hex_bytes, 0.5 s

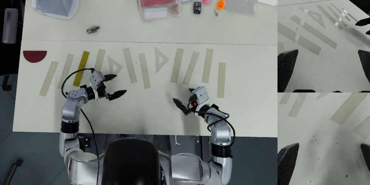R 198 812 102, -53 61 59, 84 27 48, 84. L -63 784 142, 88 31 37, 48 -43 -77, 84. Camera 857, 2 99 14, 100 -2 0

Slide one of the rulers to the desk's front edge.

8008008008008008000007F56F460396F7AB7F76F3
